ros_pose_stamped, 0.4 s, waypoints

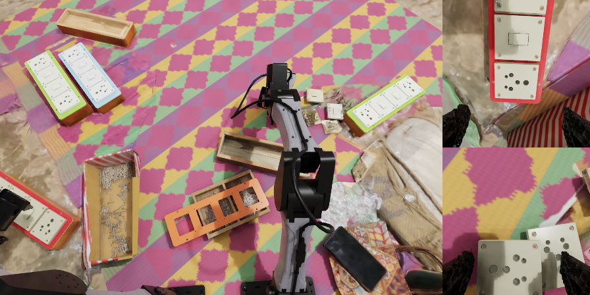R 587 -235 37, 48 -32 -82, -44 -90 9, 79. L 221 490 162, 8 11 -99, 86 -52 1, 84. Camera 145 -1 764, 36 -3 -93, -7 -100 0
right_pose: {position: {x: 0.5867, y: -0.2354, z: 0.0374}, orientation: {x: 0.932, y: -0.200, z: 0.282, w: 0.110}}
right_gripper: {position: 0.0791}
left_pose: {position: {x: 0.2206, y: 0.4900, z: 0.1620}, orientation: {x: -0.869, y: -0.490, z: -0.061, w: 0.029}}
left_gripper: {position: 0.0837}

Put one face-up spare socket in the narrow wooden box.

right_pose: {position: {x: 0.5813, y: -0.2314, z: 0.0278}, orientation: {x: 0.935, y: -0.199, z: 0.273, w: 0.110}}
right_gripper: {position: 0.0794}
left_pose: {position: {x: 0.2211, y: 0.4907, z: 0.1622}, orientation: {x: -0.870, y: -0.489, z: -0.062, w: 0.031}}
left_gripper: {position: 0.0839}
